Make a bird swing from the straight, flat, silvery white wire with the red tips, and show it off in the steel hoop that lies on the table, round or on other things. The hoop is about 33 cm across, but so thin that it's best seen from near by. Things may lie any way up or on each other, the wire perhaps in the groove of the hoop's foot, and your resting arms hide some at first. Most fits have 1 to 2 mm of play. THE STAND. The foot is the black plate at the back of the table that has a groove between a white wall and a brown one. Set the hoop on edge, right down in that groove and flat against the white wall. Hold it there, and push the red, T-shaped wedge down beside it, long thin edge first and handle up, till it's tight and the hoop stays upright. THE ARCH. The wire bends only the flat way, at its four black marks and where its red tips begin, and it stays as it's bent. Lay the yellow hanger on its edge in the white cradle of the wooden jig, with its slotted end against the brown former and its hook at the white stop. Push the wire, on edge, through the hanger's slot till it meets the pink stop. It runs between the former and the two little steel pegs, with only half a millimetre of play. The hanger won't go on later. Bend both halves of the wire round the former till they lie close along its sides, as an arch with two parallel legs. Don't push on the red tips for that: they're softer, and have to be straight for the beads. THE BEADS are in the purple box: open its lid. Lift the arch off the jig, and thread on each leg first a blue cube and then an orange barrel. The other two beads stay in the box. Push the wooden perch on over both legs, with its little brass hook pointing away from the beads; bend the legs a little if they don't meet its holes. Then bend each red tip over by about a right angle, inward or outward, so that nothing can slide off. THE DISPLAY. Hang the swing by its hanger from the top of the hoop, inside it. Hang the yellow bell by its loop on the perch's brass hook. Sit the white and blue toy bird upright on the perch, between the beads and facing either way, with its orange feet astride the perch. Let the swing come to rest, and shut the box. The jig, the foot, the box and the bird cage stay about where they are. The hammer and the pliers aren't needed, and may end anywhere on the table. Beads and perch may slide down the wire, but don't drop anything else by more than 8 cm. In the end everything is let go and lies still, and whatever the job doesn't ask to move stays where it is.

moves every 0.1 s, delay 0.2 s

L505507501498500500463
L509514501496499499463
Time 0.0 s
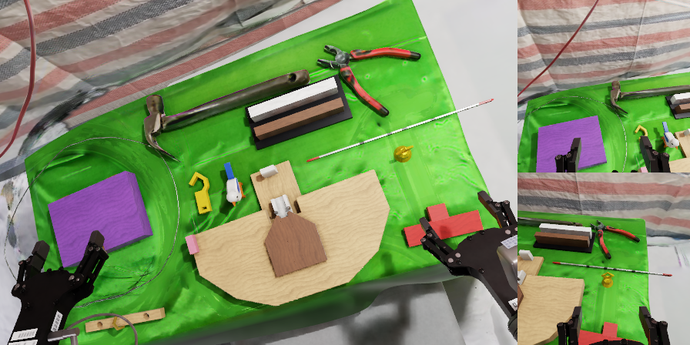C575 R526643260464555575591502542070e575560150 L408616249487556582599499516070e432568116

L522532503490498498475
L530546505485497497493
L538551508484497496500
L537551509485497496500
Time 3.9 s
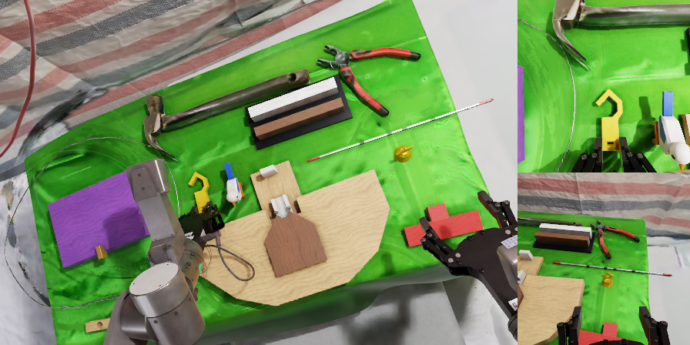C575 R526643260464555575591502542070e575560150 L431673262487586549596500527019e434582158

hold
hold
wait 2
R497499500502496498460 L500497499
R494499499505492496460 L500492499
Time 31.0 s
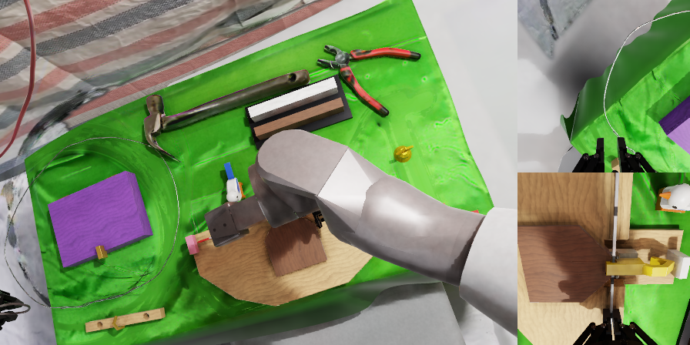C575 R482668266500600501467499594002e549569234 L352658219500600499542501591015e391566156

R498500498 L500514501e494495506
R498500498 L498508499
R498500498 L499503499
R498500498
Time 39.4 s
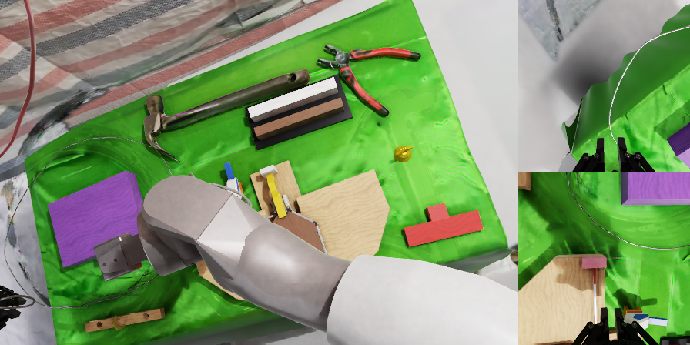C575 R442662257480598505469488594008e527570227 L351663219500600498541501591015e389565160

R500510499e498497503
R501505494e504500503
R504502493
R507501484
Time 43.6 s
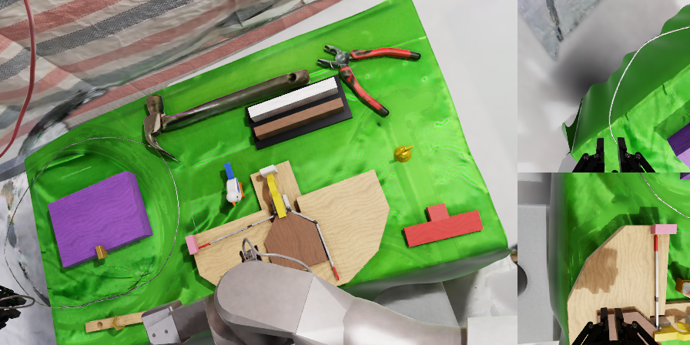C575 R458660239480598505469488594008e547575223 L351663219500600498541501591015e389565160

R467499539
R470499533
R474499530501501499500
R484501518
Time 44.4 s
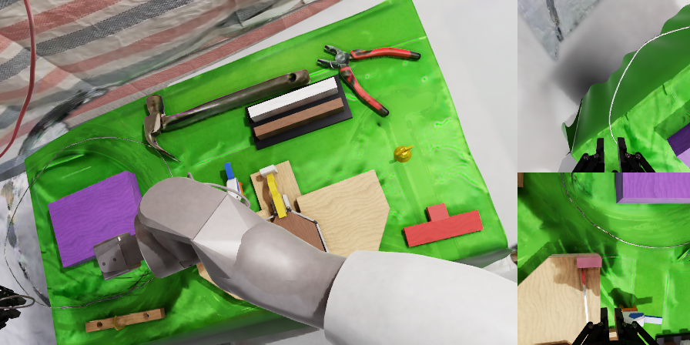C575 R442662259480598508469486594008e526569229 L351663219500600498541501591015e389565160

R499514496
R500509496
R500504496e499498502
R499501497
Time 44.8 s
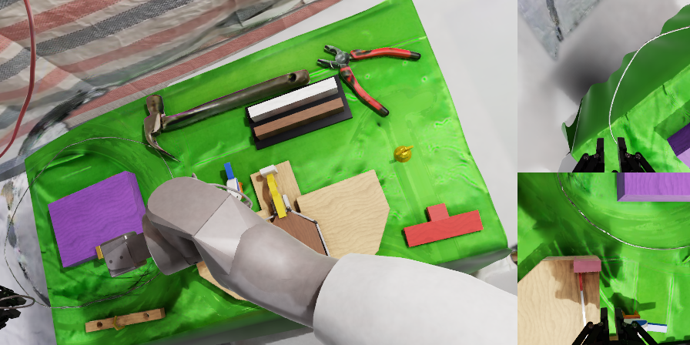C575 R441666259480598509469485594008e524569227 L351663219500600498541501591015e389565160

hold
hold
hold
hold
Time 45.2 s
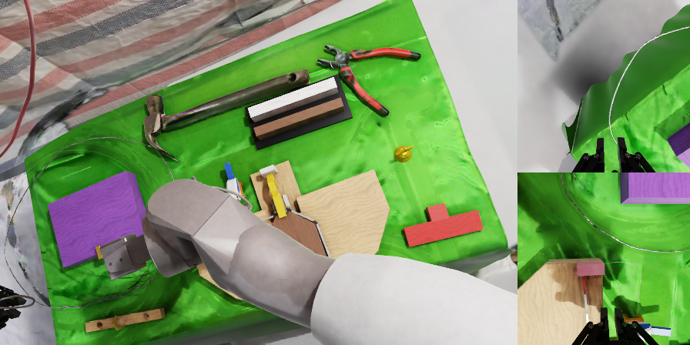C575 R441666258480598508469486594008e524568228 L351663219500600498541501591015e389565160

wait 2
R501501499
R502502498
R502502497
R500501495
R501500488
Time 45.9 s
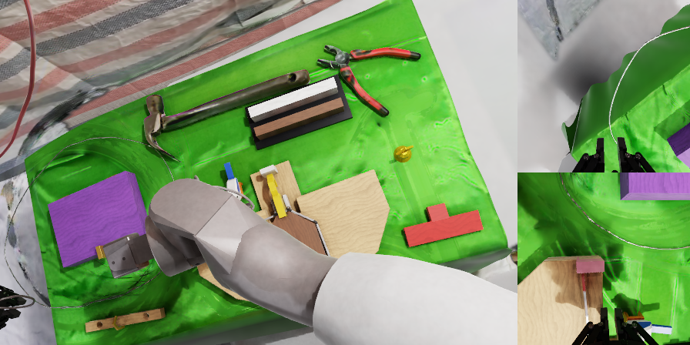C575 R442667258480598508469486594008e524569228 L351663219500600498541501591015e389565160

R503500482
R506501475
R509501473
R513502471
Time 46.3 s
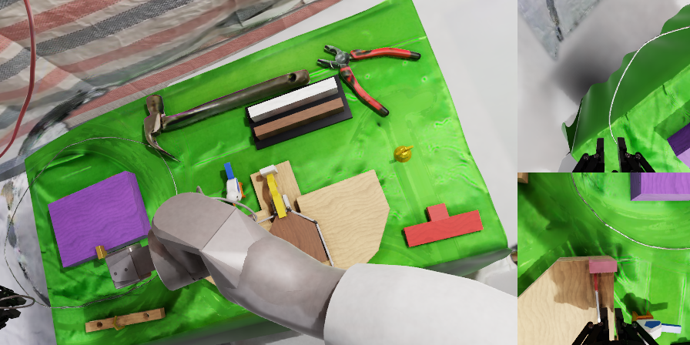C575 R443666254480598509470485594008e528571226 L351663219500600498541501591015e389565160

R516503471e523507496
R520504472e524506496
R521502477
R522501482
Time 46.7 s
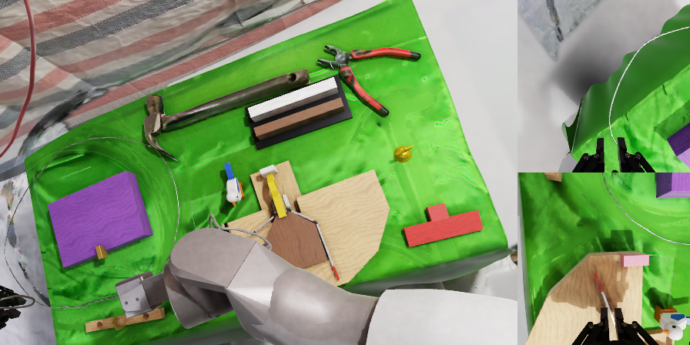C575 R449667244480598508469486594008e536573224 L351663219500600498541501591015e389565160

R523500486
R522501493
R519500496
R514500499
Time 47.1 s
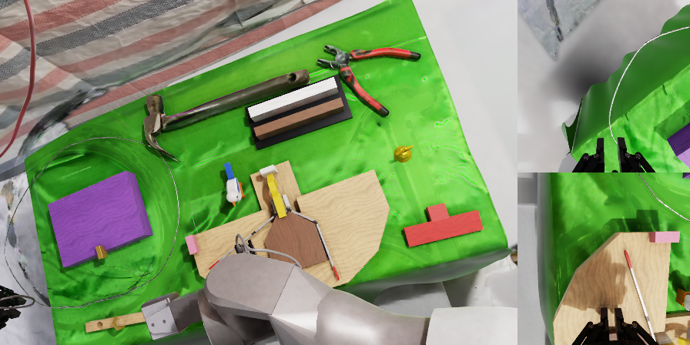C575 R458667240480598508469486594008e545575223 L351663219500600498541501591015e389565160

R511500501
R507501501
R507502501
R504502500
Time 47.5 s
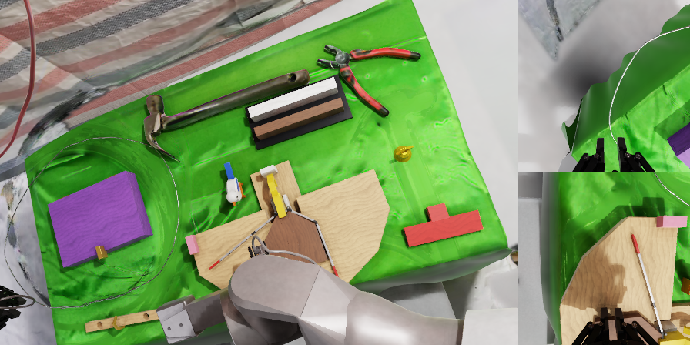C575 R461666240479597508468486594008e550575223 L351663219500600498541501591015e389565160

R502502500
R497501498
R493500497
R493498497
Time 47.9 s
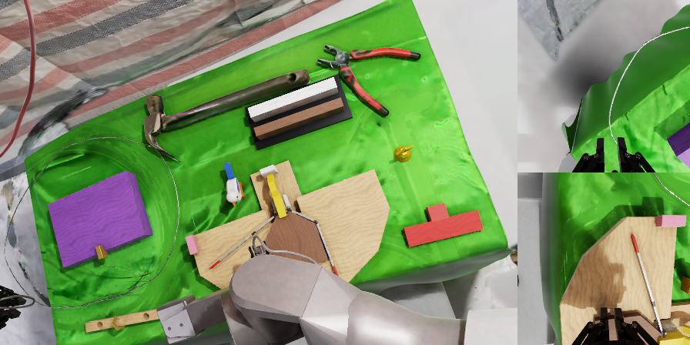C575 R461666240480598508469486594008e550575223 L351663219500600498541501591015e389565160

R493495497
R496484498e502500499
R496472498e506499502
R496479499
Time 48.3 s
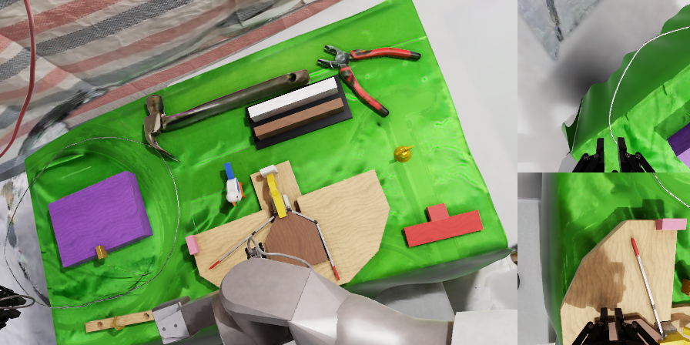C575 R460665239481598508469486594008e548575223 L351663219500600498541501591015e389565160

R498492500
hold
hold
hold
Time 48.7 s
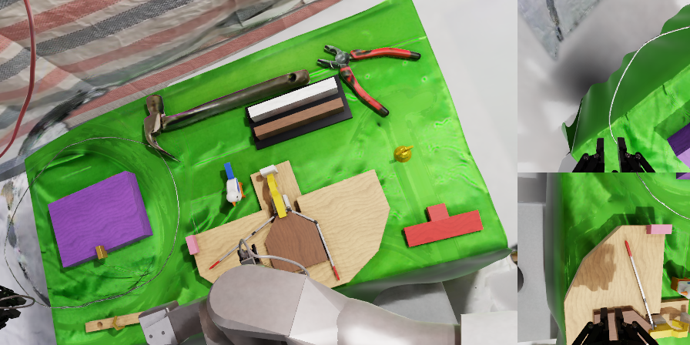C575 R459659239480598508469486594008e550575224 L351663219500600498541501591015e389565160

R501494499500500500532 L506498502500505500494
R502488499500500500532 L513496504500510500494
R503487502500502501522 L529491508500522500500
R505489504500505502505 L542487511500531500500
R513494510500515503500 L550487514500535500500
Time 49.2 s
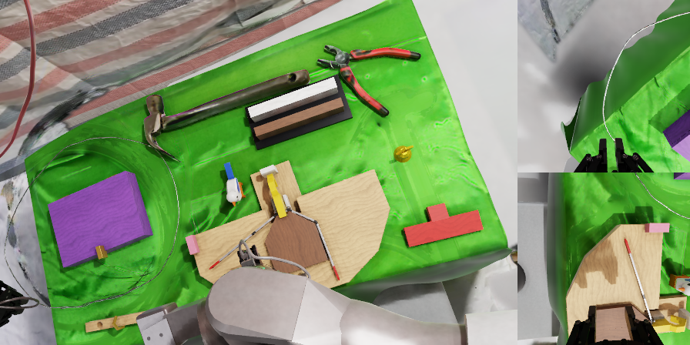C575 R460656239480598508470486594039e552575223 L356661221500600498554502584009e389565158

R520498515500522504500 L549488514500535500500e486487496
R527502518500529506500e517514450 L550490514500535499500e483485503
R530502520500533507500e511514440 L546491513500535500500
R532504517498534507500 L548493514500535500500
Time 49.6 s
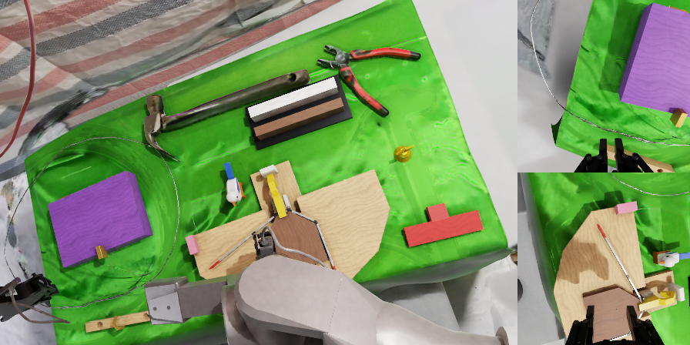C575 R467653247478596517498482598039e556577214 L375656228500600499587501548009e387562157

R529503518498534507500 L549494514500535500500
R529503520499534507500 L550495515500535499500e485481528
R529502519499534507500 L548495514500535500500
R529502519499535508500e467498452 L545496515500535501500
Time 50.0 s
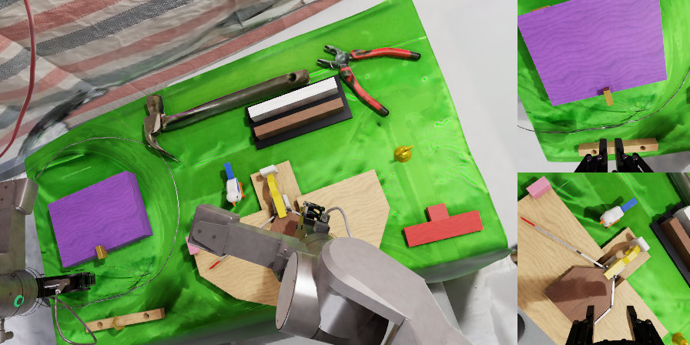C575 R478654257479594526540484590039e557580196 L392655233500600499600500508009e383559162

R528502520500535508500e461495460 L548497515500535500500
R528503520499535508500 L548498515500535500500
R529502521499534508500 L548499515500535500500
R532503520496534506500 L548502515500535500500e511478553
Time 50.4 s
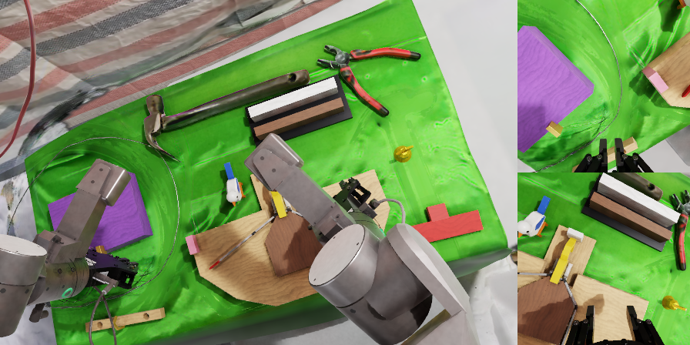C575 R489654267485592537579489561039e546580180 L411654239500600499591500460009e381552176

R534503519493533505500 L546504516501535500500e518478554
R537501513483521499500 L542506516501535502500
R540501504474511496500 L542507515500534501500
R524498507483504497500e562507565 L525504509500520501500
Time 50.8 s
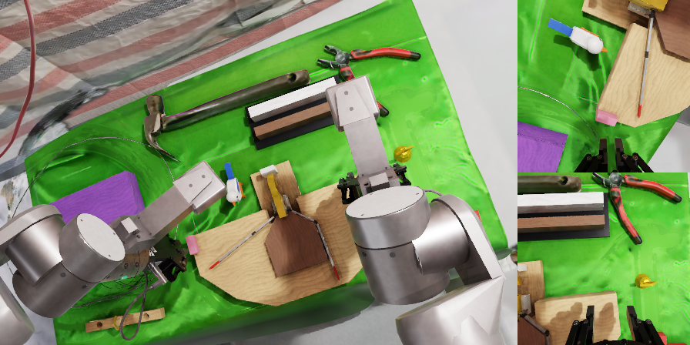C575 R503655273495595532598498520039e537579180 L430655246501600500561499421009e385545195

R530501494474498495500e576497583 L511508506501511502500
R542504485462494492500e603468626 L510515505500510501500
R555509475453491490500e600445647 L511521502499507500500
R576515463444490485500e577435646 L503523502
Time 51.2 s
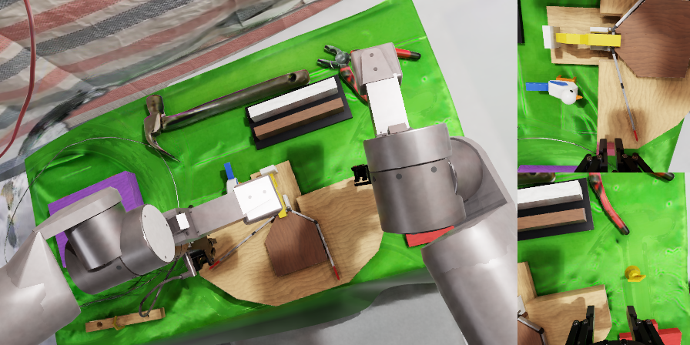C575 R505655275495598517599503515039e546581196 L441658250500600500537500407009e393543206

R594519459446493481500e558436626 L499519498
R605519464452497479500e542439606 L499513497
R602510481464502480500e531448579 L500506499
R585502497478505483500e521461552 L500502499
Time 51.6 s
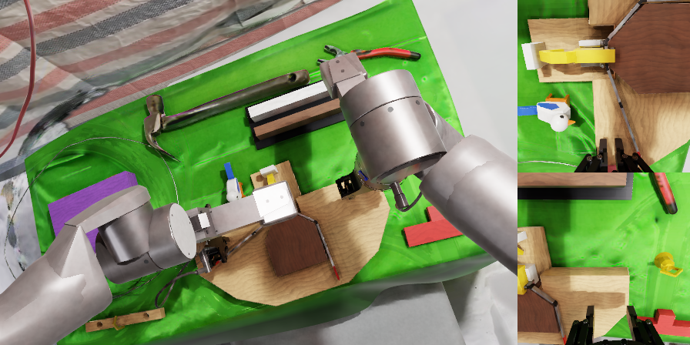C575 R502660266495599485595510529039e558575220 L442665251500600500533500406009e398546208

R556497510491505489500e512477527
R520498509499501496500
hold
hold
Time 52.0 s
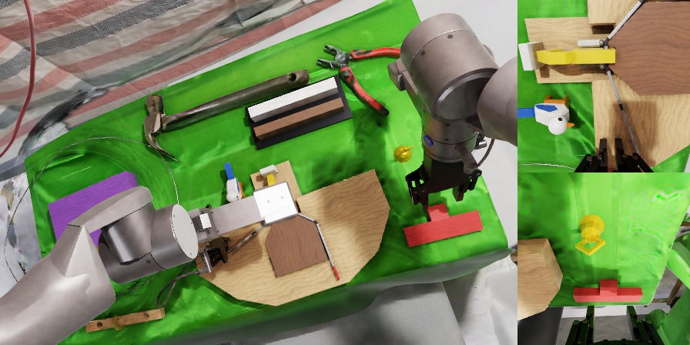C575 R526661264510591461597500524039e565564238 L442666250500600500533500406009e399546208

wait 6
L500503499
L501505499
L501504499
L502501500
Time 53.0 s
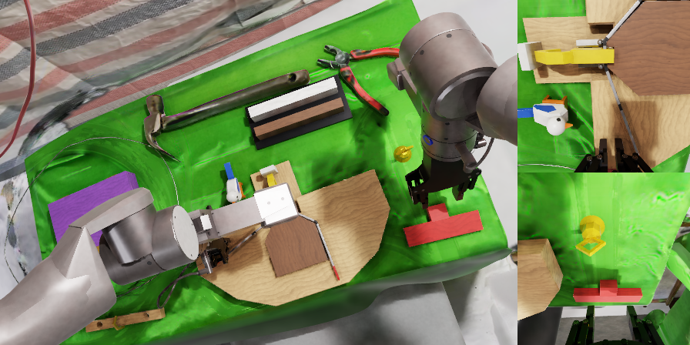C575 R526661264510591461597500525039e565564238 L442667250500600499533500406009e399547208

L504500495
L508500489
L513500483
L515500481
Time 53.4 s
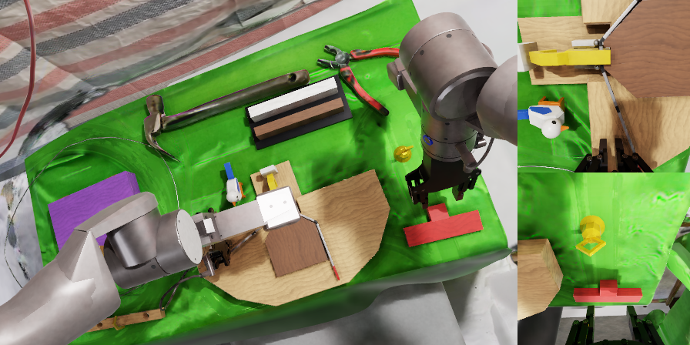C575 R526661264510591461597500525039e565564238 L443668249499600500533500406009e399548208

L519500479
L521500479
L523500482
L525500484
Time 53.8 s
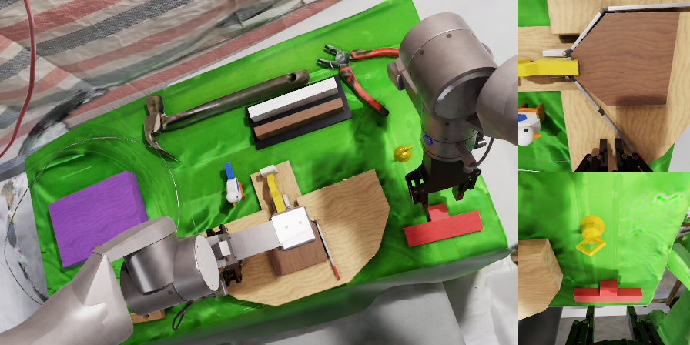C575 R526661264510591461597500525039e565564238 L448668242498600501533501406008e399550205

L526499490
L528499493
L524499498
L519500501e513499509
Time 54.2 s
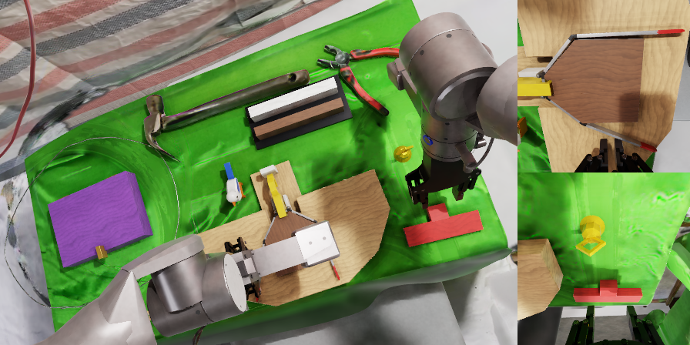C575 R526661264510591461597500525039e565564238 L456668238498600500533501406008e402553205

L514500502e510497509
L510499504
L508498504
L508498504
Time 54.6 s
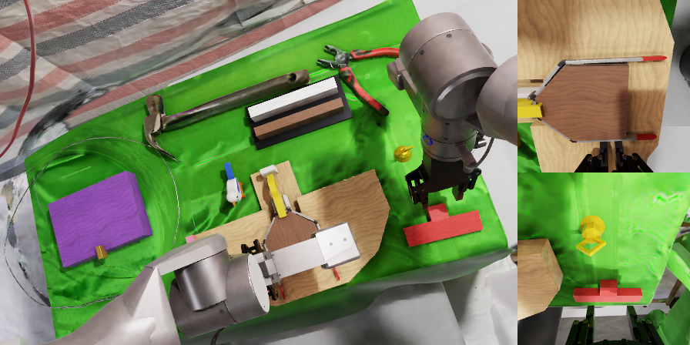C575 R526661264510591461597500525039e565564238 L460668238498600499534499406008e405554207

L504498503
L500497502
L497496500e494491505
L494496499e494489505
L493495501
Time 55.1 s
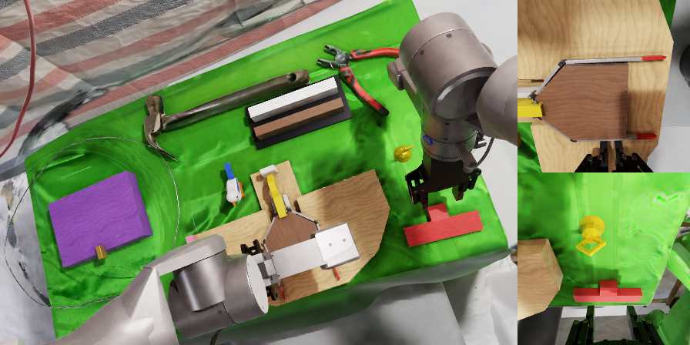C575 R526661264510591461597500525039e565564238 L460667237500600499534499406008e404553207

L496495501
L500482501
L500470502
L502477505
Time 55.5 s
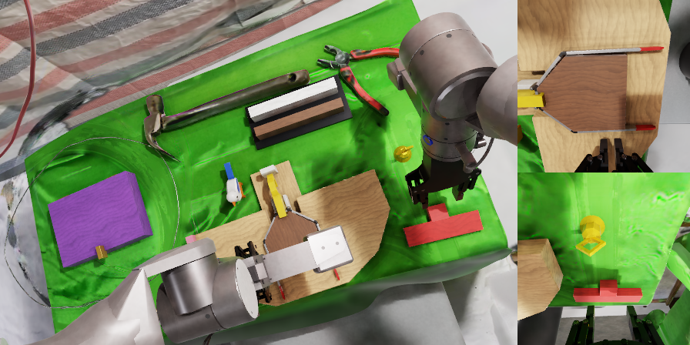C575 R526661264510591461597500525039e565564238 L458665237499600499533500406008e402550208

L502490504e498492505
Le501495504
L500499502
L501499501
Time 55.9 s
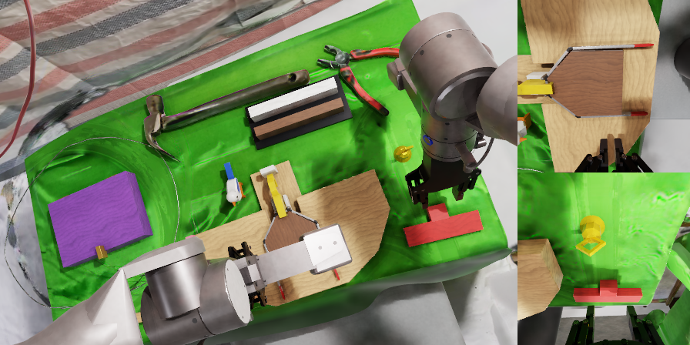C575 R526661264510591461597500525039e565564238 L458659237499600499533500406008e400547209

L502499501
L501499501
L501500501
hold
hold
hold
L501499502
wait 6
R500508498
R500517496
R500519492
R502518491
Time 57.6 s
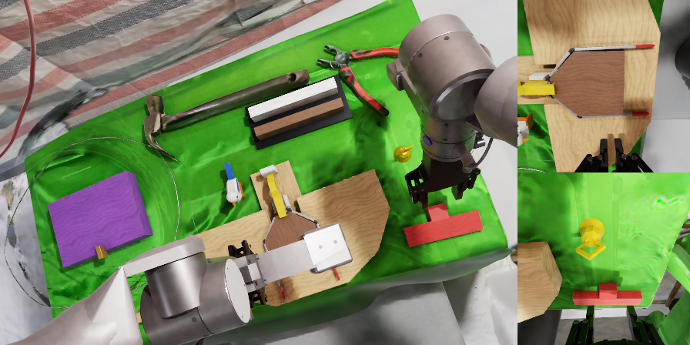C575 R526663264510592461597500525039e564564238 L458659237500600500533500406008e400546209

R502516491e497496506
R502515491e497495508
R506509498
R505507498
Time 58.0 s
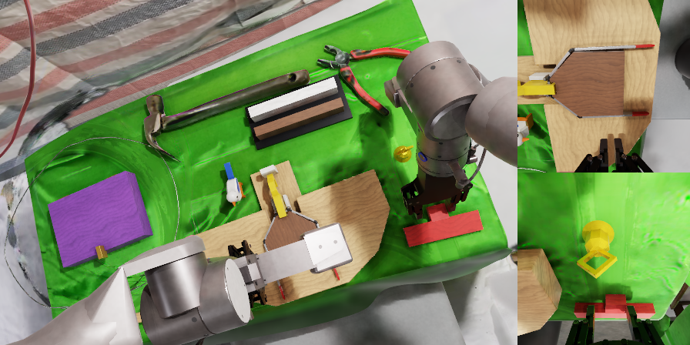C575 R525670261509591460597501524039e561564238 L458659237500600500533500406008e400546209

R500503499
Re499497504
Re500497504
R502500502
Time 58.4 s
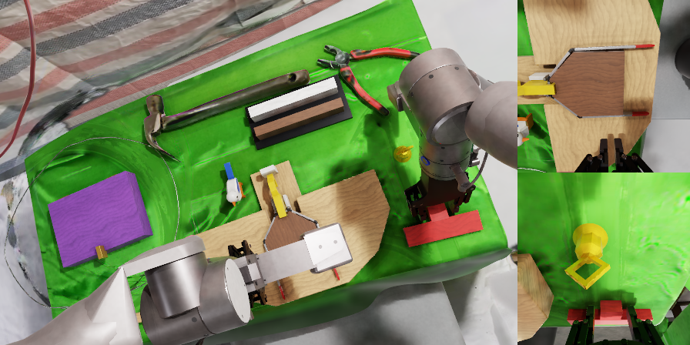C575 R526672260509591460597501525039e561564239 L458659237500600500533500406008e400546209

R502500501
hold
hold
hold
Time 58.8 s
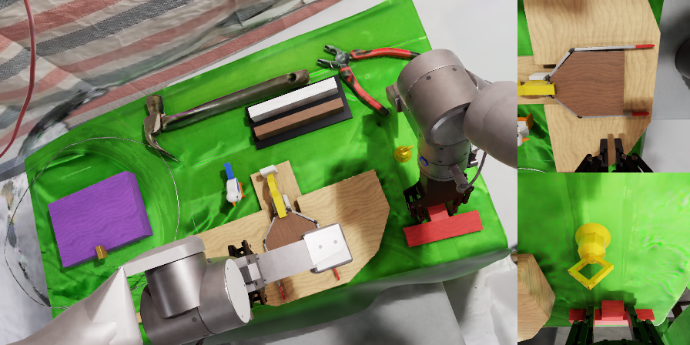C575 R526672260510591461597500525039e561563240 L458659237500600500533500406008e400546209

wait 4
R501500500500500500461
R500500500500500500461
R500500500500500500473
R500500500500500500475
R500500500500500500475
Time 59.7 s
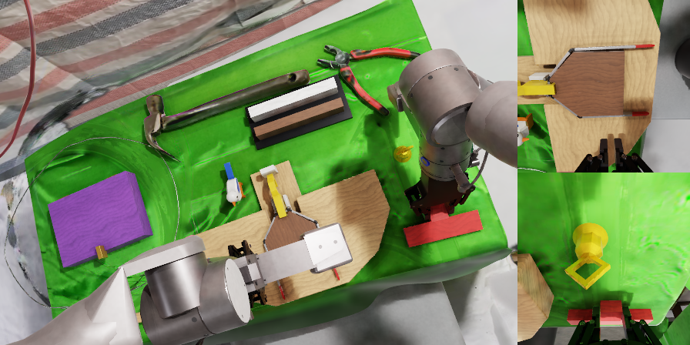C575 R527672260510592461597500525026e561563240 L458659237500600500533500406008e400546209

R500500500500500500475
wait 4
R500496501 L500495500500500500507
R499492502 L500489500500500500507
R498480505 L497487500500499500505
R497470508501500501490 L495489500500497500500
R494462515510498504490e538476507 L482494498500489500500e485495492
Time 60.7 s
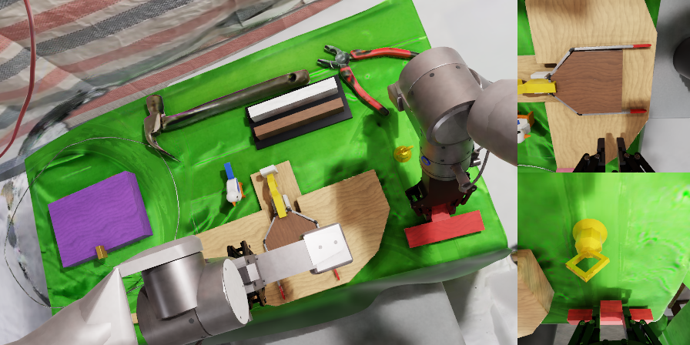C575 R527669260511591460597500525026e565561240 L458656237500600499534499406014e398545209

R491458518518497506490e549471503 L470498496501482500500e477499482
R492462515523496508490 L453501495501474501500
R491470514525498510490 L447502491499468500500
R491479508524500511490 L443503489499465500500
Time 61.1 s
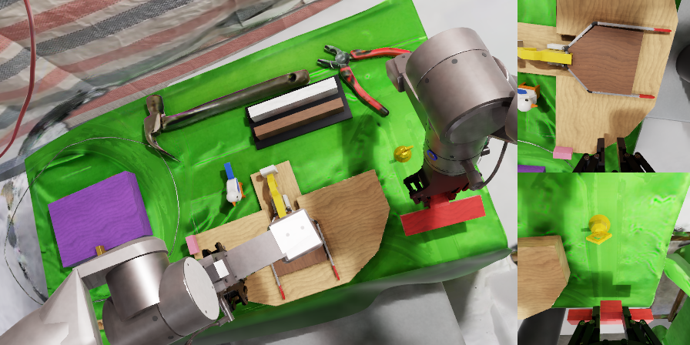C575 R524656266505597477596501526026e577555241 L450654237500600500551500414014e392544203

R492483507524500511490 L443503490500465501500
R493487505524500509490 L443503490500465500500e476493465
R494489504524500508490 L443503490500465500500e478488470
R493494502524499507490 L439502492500466502500
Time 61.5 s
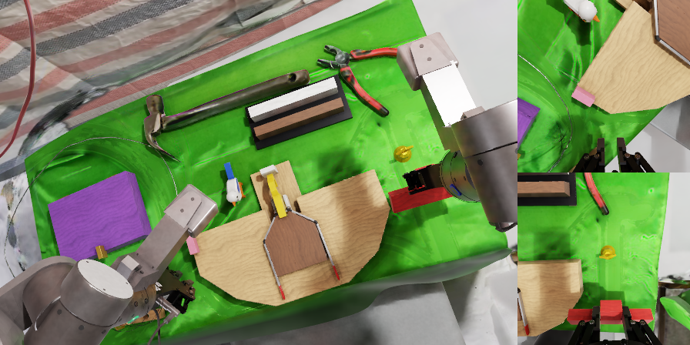C575 R520647272490599514596506528026e592549233 L428655232500600499585500448014e380547186

R494497502525499506490 L439503492500466501500
R494501501525498504490 L440503491500466501500
R494505500524497503490 L438503491499465502500
R495507499517497501490 L440503491499465501500
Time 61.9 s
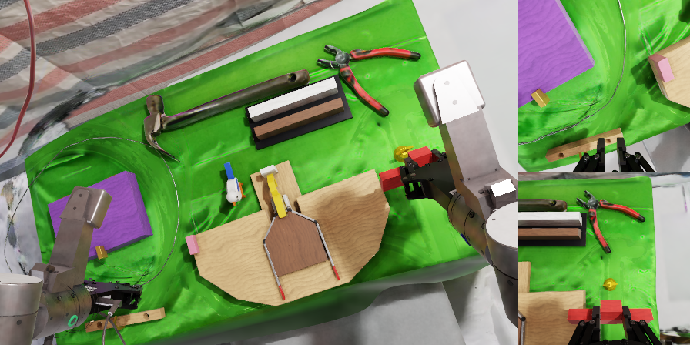C575 R517643277480584550595505530026e598549227 L406656229501600500600499495014e374542174

R497507497509498500490e496513488 L438503491500465502500
R498502500504499500490e498508492 L438502490500466502500
R499502499 L439502490499466501500e498500484
L438503490499466501500e500504487
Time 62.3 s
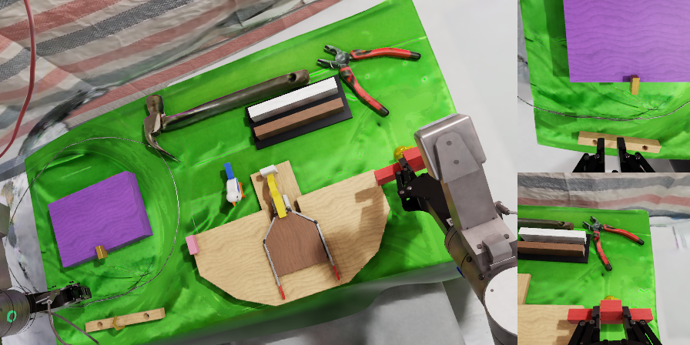C575 R516645277476571566594500534026e597553222 L381657225501600499587499549014e371540166

R498499501 L439504490500465501500
R498499501 L446503490499469502500
R498499501 L453502491499474502500
R498499501 L472506495500484501500
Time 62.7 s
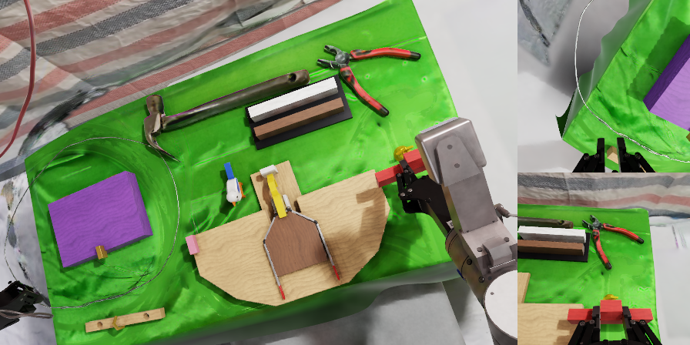C575 R516645277476571566594499534026e597554222 L361658222501600499560500580014e371540163

R498499501 L485509496500493501500e507515498
R498499501 L497513498e510519499
R498499501 L501515497
L502511497
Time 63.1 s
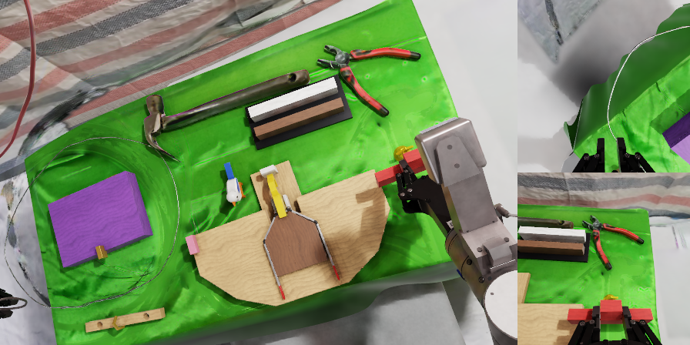C575 R516645277476571566594500534026e597554222 L350660220499600500543501590014e372543163

L500504498
L500501498
hold
hold
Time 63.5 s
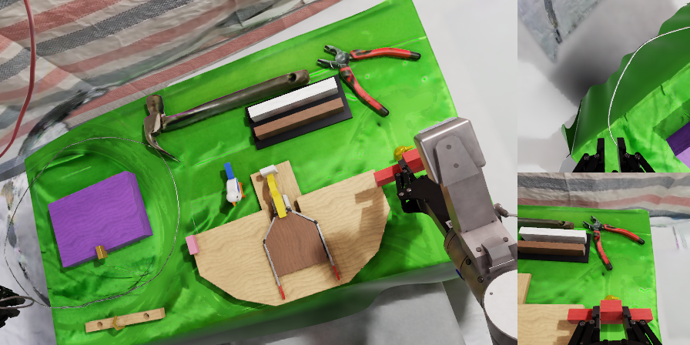C575 R516645277476571566594500534026e597554222 L351663220500600500542500591014e374547164

L500509499
L500518500
L501521499
L500519499
L499513499
